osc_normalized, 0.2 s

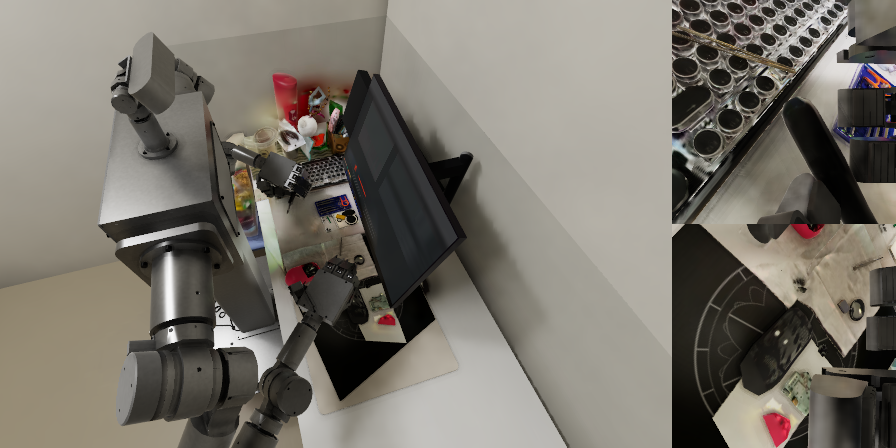R 267 -184 139, 7 28 -96, -96 -23 -14, 61, tips -61 -57 143, -75 -127 142, -51 -144 139, -6 -90 63. L 256 236 65, 15 7 -99, 93 -36 11, 17, tips -57 93 117, -58 118 115, -30 131 118, -11 105 32. Camera 181 -537 973, 16 55 -82, 96 -28 0

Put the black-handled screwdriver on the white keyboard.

[0.000, 0.000, 0.000, 0.000, 0.000, 0.000, 0.00, 0.000, 0.000, 0.000, 0.000, 0.000, 0.000, 0.000, 0.000, 0.000, 0.000, 0.000, 0.000, 0.026, 0.015, 0.029, 0.000, 0.001, 0.036, 0.75, 0.000, 0.000, 0.000, 0.000, 0.000, 0.000, 0.000, 0.000, 0.000, 0.000, 0.000, 0.000]
